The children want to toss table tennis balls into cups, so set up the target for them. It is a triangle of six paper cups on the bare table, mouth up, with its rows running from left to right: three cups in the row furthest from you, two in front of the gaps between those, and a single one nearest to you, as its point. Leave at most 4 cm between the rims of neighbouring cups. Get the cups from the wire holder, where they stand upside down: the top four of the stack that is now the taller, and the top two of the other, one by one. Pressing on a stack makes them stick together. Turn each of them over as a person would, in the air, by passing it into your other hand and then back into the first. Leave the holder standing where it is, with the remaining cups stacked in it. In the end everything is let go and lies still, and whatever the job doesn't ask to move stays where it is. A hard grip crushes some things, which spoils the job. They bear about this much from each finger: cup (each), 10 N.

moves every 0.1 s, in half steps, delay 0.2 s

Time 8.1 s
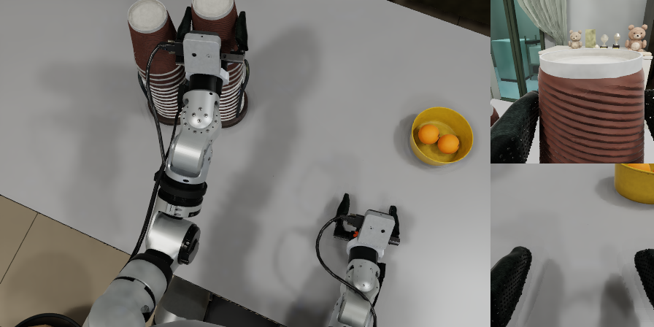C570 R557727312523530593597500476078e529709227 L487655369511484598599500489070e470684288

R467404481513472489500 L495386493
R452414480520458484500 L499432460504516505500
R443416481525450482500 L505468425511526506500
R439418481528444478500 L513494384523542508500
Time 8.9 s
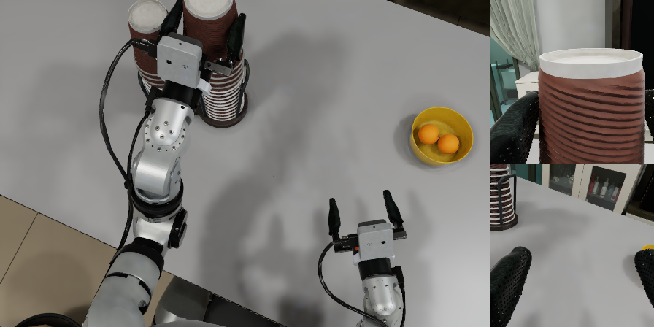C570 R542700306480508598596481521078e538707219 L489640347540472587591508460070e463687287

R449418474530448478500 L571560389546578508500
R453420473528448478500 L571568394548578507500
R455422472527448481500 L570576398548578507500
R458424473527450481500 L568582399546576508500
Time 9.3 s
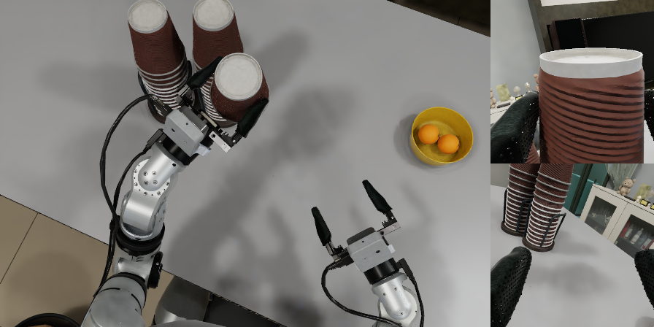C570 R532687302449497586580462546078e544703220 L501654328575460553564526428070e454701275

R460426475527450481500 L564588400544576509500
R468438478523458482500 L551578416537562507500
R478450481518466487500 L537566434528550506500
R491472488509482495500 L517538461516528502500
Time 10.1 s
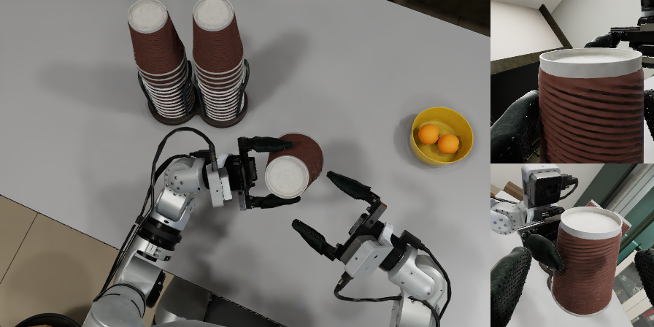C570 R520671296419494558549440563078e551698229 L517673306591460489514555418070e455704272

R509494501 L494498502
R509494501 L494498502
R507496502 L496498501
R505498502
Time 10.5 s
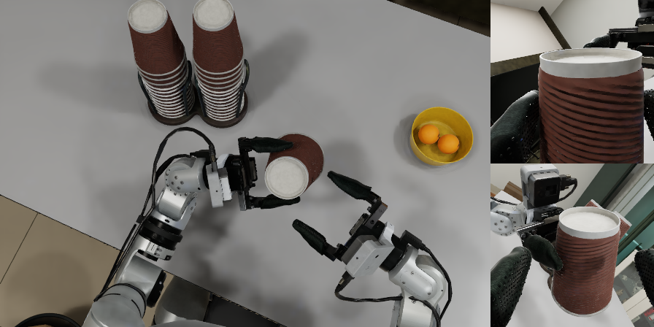C570 R521671296419493558550440563078e551698229 L517673306590459488515555418070e455704272

hold
hold
hold
hold
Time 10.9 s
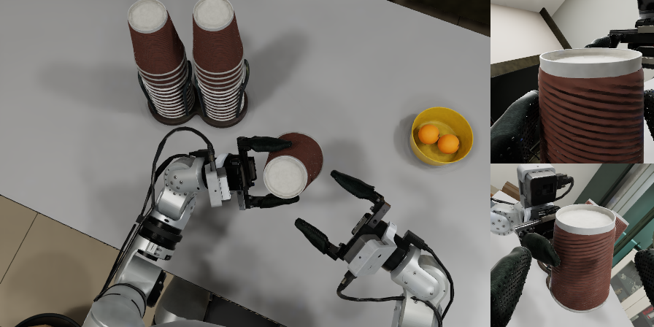C570 R522671296419493559551440562078e551697230 L516672306590458489515555418070e455704272

R487494511
R477490524502498499500
R465492531
R461500532
R461502528
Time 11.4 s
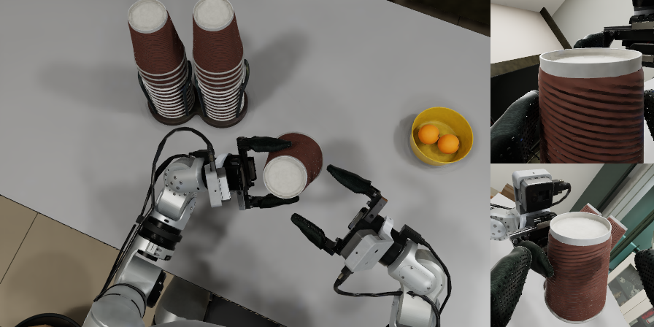C570 R518668299418491557550440562078e551697233 L516672306590458489515555418070e455704272

R463500525
R467500519
R470500518
R480502510
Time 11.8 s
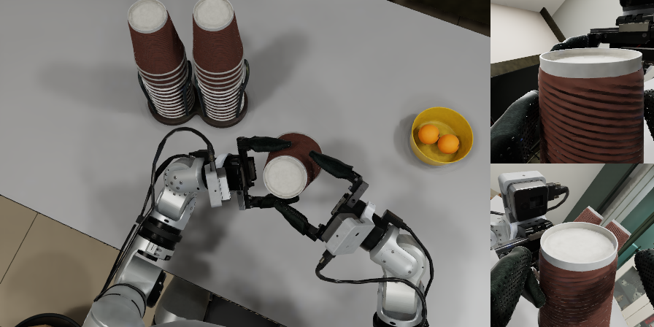C570 R513667303418492557550440563078e550697237 L516672306590458489515555418070e455704272

R487502505
R494502502
R494500502
R496500500
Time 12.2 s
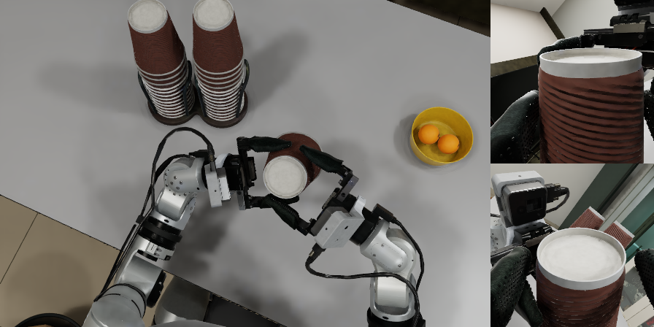C570 R511667304418492557550441563078e549696238 L516672306590458489515555418070e455704272

R496500501
R496500500
hold
hold
hold
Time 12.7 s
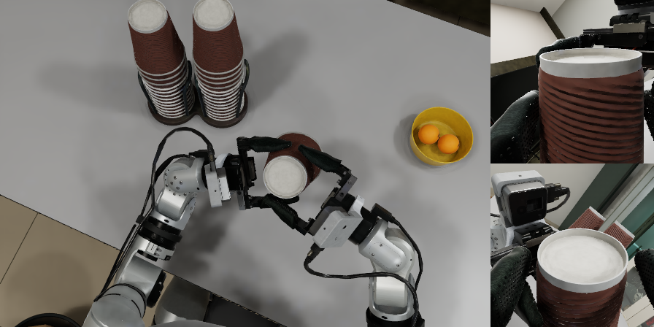C570 R510667304418492557550440563078e549696239 L516672306590458489515555418070e455704272

hold
R500500500501500502495
R500500500501500502495
R500502500500500500495
R503502501500500500495
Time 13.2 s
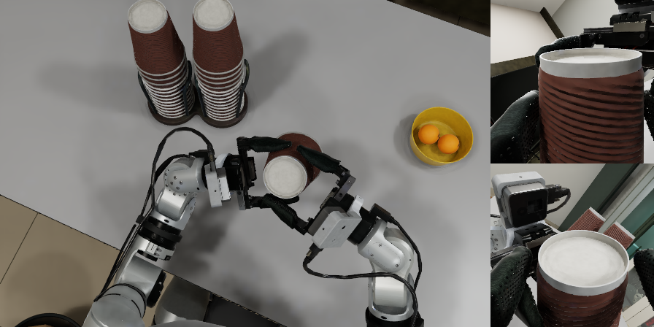C570 R510667304418492557550440563074e549697239 L516672306590458489515555418070e455704272

R503502501500500500495
R503502501500500500495
R502502499498500501495
R500502500498500501495
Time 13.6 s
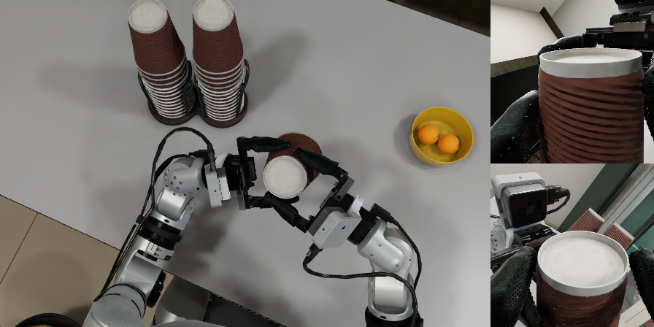C570 R510667304418492557550440562068e549697239 L516672306590458489515555418070e455704272

hold
hold
hold
hold
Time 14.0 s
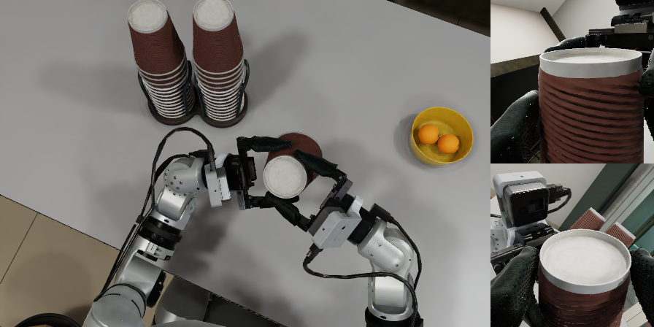C570 R510668304418492557550440563064e549697239 L516672306590458489515555418070e455704272

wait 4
L496500500500500500508
L491502499500500500508
L466510500498500501506
R499500498501500497500 L443516503
R499502498511500489500 L431516505495500504500
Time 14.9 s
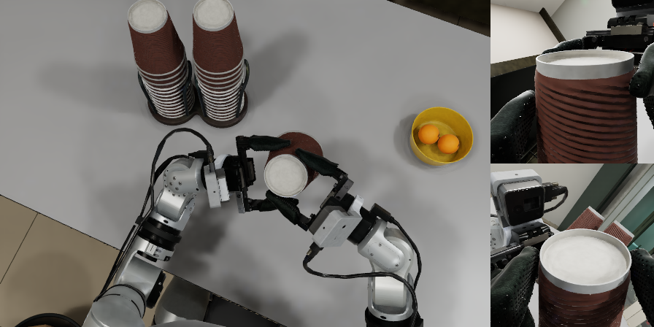C570 R510668305419492558551441563064e549697239 L515673306590459488514555418077e453704271

R501504497518500480500 L433510504491500505500
R502510499538502460500 L453502507477504518500
R503518503551504444500 L473496508463506527500
R503520503566504432500 L488494509453508535500
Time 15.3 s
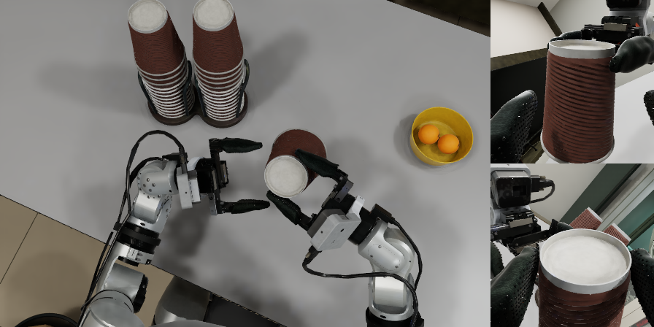C570 R511668304419494558545430556064e549696239 L504676306592463490511551415078e446703269

R503522501570504426500 L493494509448508537500
R503522501573504423500 L495496510446508538500
R503520501573504423500 L495494510446506538500
R505520502573504423500 L500492511449506539500
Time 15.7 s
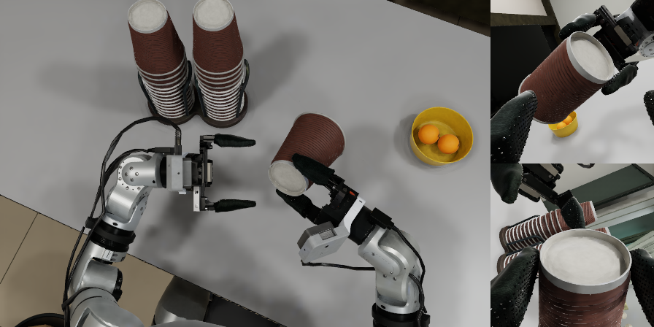C570 R511672305421504561510402519064e550695239 L502675307598482491497527404078e437698272

R508520503572504425500 L502494510449506539500
R510520505571504423500 L506496510447506540500
R510520505571506423500 L508500510445504540500
R510518505571506423500 L507500512446504542500
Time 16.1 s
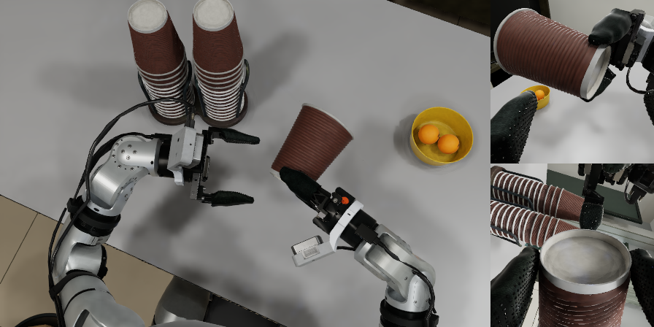C570 R512675305426511566466409477064e550695240 L504673307599502487487498401078e435689280

R510518505572506425500 L507502512447504542500
R513518506559506437500 L503502514455502534500
R510514505548506447500 L501504513461500528500
R504504505529504470500 L496504512476496516500
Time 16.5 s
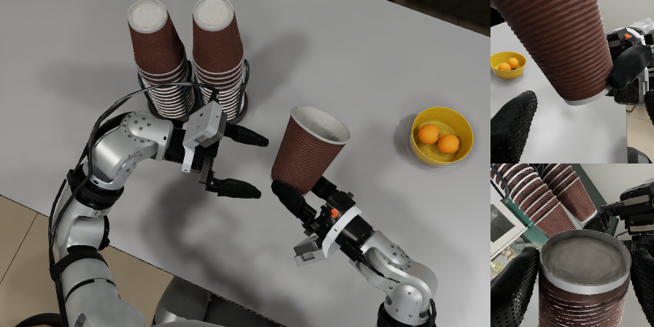C570 R513679306432512573434447447064e549696239 L506672307596520478486468406078e437679288

R499500503514502486500e510496488 L494500511488494507500
R496498501e509494495 L493496509496494501500
L494494511
R495496498 L494492511
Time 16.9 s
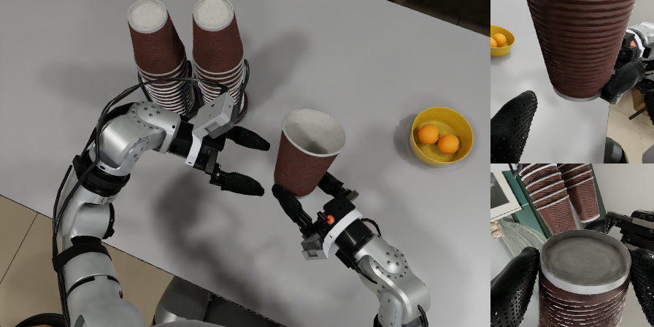C570 R515680307436512576426464443064e550697236 L506674307594525475488458410078e439676291

L494492511
L495492510
L498494505
L499496503
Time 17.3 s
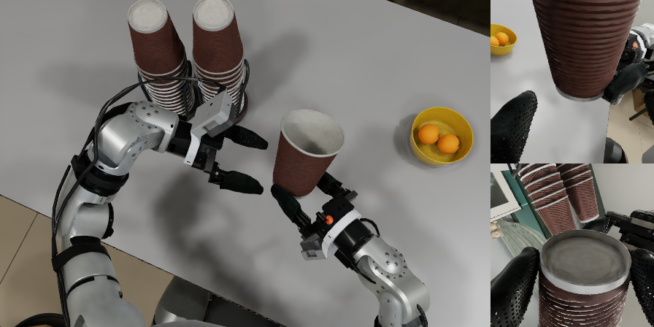C570 R514679306435512575427463443064e550696236 L506673308594525477489458410078e439675290

hold
hold
hold
hold
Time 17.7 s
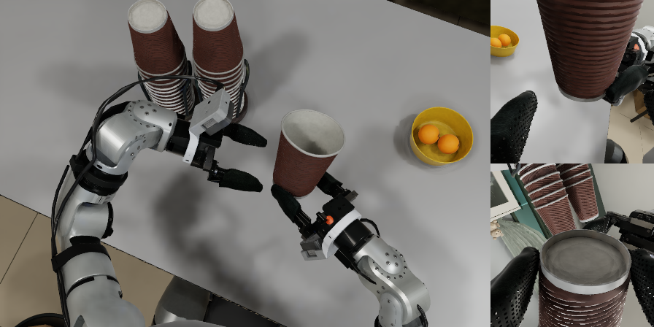C570 R514679306435511575427463443064e550696236 L506673309594525478490458410078e440675291

L517500500
L536500499
L550504496
L549510494
L545512494
L541510495
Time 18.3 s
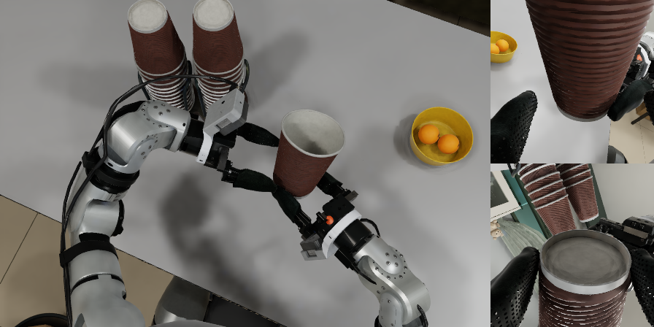C570 R514679306435511575427463443064e551696236 L513672308594524477489458410078e444676292

L535510495
L531510497
L519508499
L511506500
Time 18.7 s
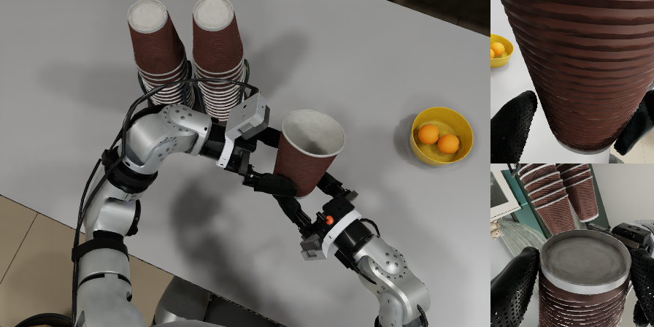C570 R514679306435511575427463443064e551696236 L519673307594524477489458410078e449677293

L504506500
L504506499
L504504499
L504504499
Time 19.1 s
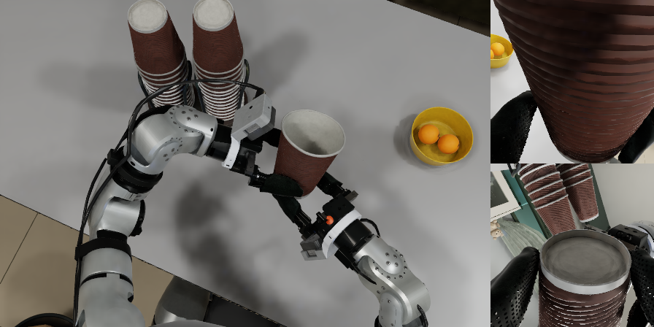C570 R514679306435511575427463443064e551696236 L520674307594524478490458410078e450677293

L502504499
hold
hold
hold
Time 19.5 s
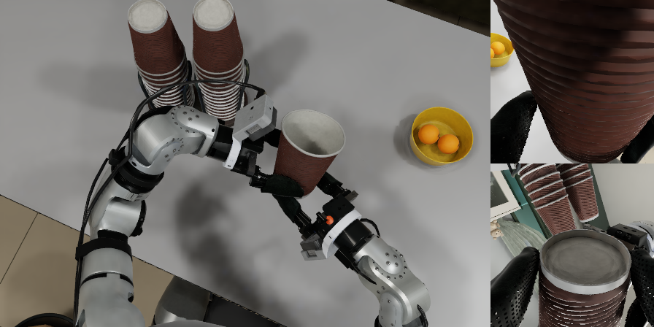C570 R514679306435511575427463443064e551696236 L520674307594525478490458410078e450677293

hold
L500500500500502500495
L500500500500502500495
L500500500500500500495
L499500503500498500495
hold
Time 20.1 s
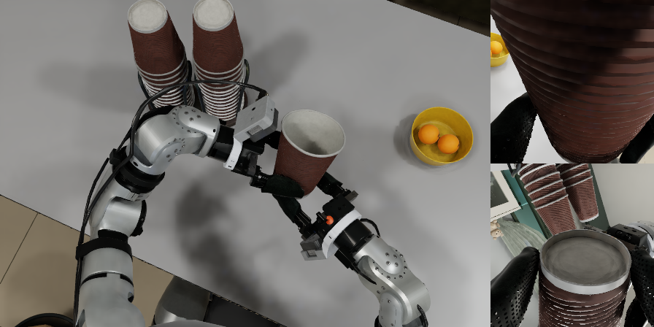C570 R514679306435511575427463443064e551696236 L520674307594525477489458410072e451677293

hold
hold
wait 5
R506498493500498500511
R512498487500498500511
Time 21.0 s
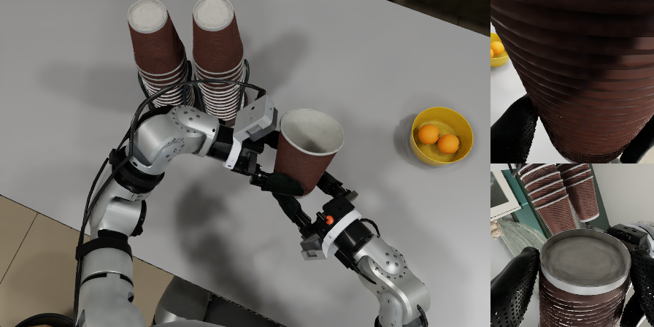C570 R514679306436511576427463443064e551696235 L520674307594525477490458410070e451677293

R531492469501500502507
R546484452e537476441
R573476457501510515500e537476428 L506510498504496499500
R591466469504516528500 L512522498507492497500
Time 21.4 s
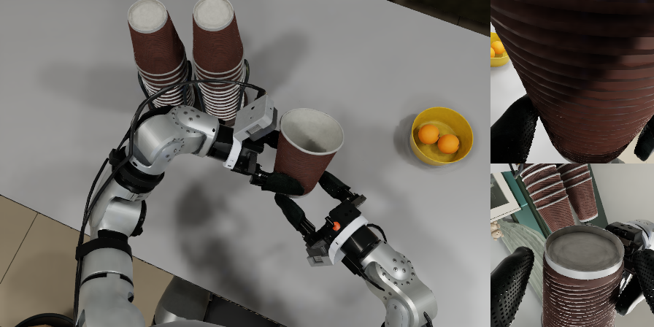C570 R519679302435513575427462443074e553695231 L520674307594525478490458410070e451679293

R622456494506532555500 L529554497522480496500
R652454512504544567500 L544580496536470493500
R662456519502548577500 L555602498547460493500
R660462520500546579500 L560606500550456491500
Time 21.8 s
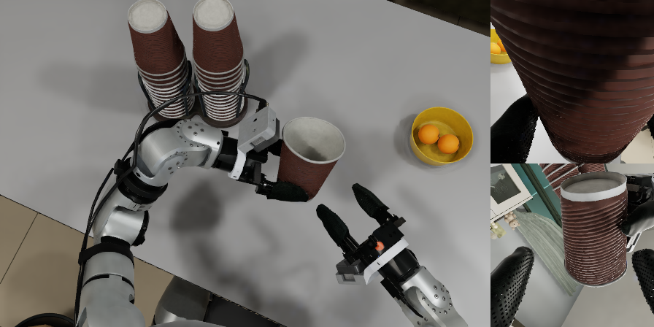C570 R537675299446498584431445454074e556694222 L524685306596526489499464407070e451687288

R611476511489528583500 L562608500548460492500
R569484506482510588500 L562610500547464493500
R528490500478492592500 L554612507539476496500
R510492498476484593500 L547616512529484497500
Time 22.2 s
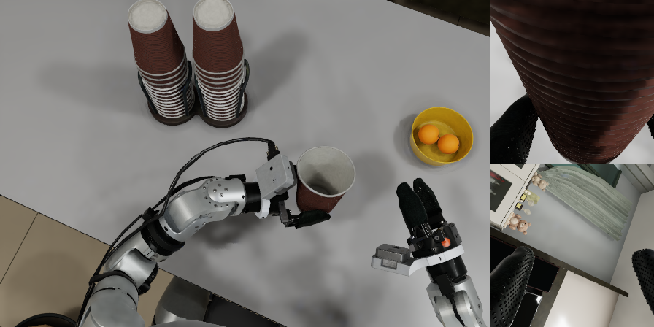C570 R557671302469483594457415471074e554695223 L533706307596522520523486404070e454701275

R501492497476482593500 L537610518519494499500
R499496498475480595500 L530604516511498500500
R499498498473480596500 L520578512507502502500
R496496500475480595500 L514556503506504500500
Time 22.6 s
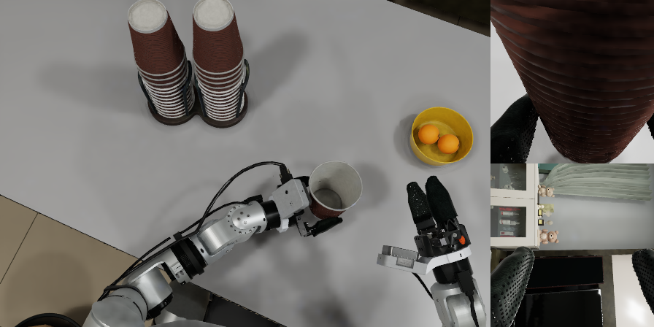C570 R559670302472481594511402484074e553697223 L539725312593519531532497405070e460705269

R496498500474480594500 L509530496504504500500
R496500500474480594500e496504489 L510516492504506500500
R496500500482486560500 L510502488504506499500
R494502500490490530500 L510502488
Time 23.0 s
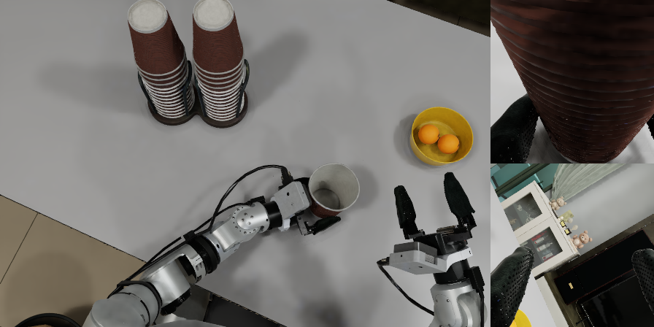C570 R560669302474479594563422501074e551698222 L540732313593518532533498405070e466703271

R494500500496496506500 L509500486
R496500500 L509502486
R496498500 L509500486
R497500499 L508500488
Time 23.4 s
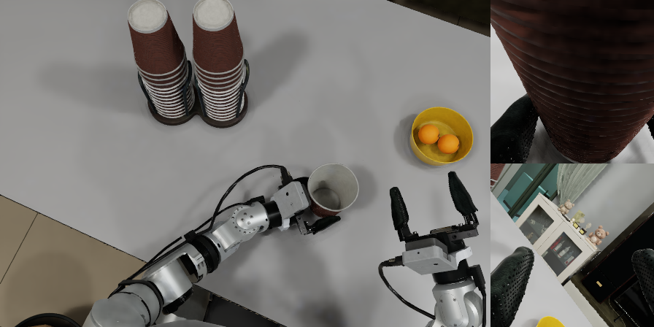C570 R559669302473480594573432506074e552698221 L540733313593517531532498405070e467703271

R497500499 L507500491
L504500494
L503500497
hold
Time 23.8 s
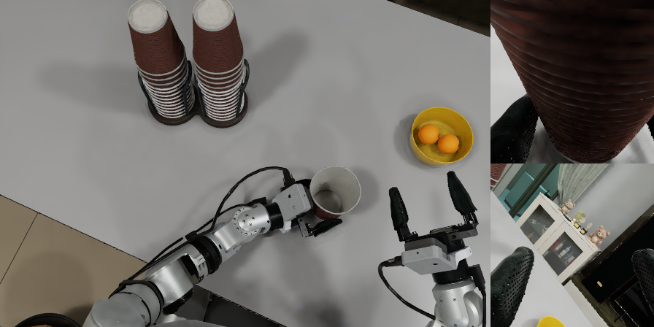C570 R559669302473481594572431507074e552698221 L541733312594518530531499405070e467703271

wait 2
L490498497500500500508
L481498495500500500508
L459488488500500500506
L440484484
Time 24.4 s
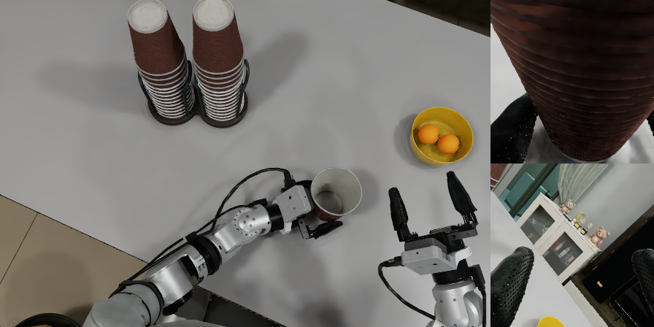C570 R559669302473481594572431507074e552698221 L539733311594518529530499405077e464704269

L436452479
L443424479
L450384487502494493500
L450364498503486492500
